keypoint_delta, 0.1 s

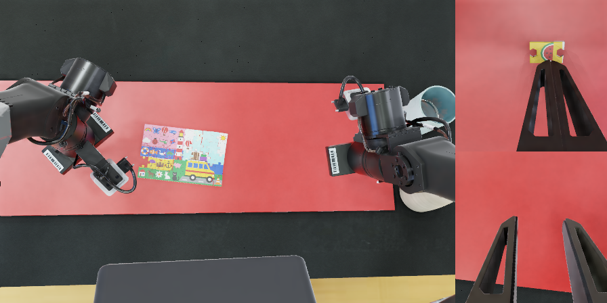R 266 769 154, -4 97 25, 98 -1 19, 30. L -177 824 162, 0 100 0, -73 1 -68, 1. Camera 852, 8 98 19, 100 -8 0

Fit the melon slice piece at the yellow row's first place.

R500500500504500501495500500 L500500500480500482520500518
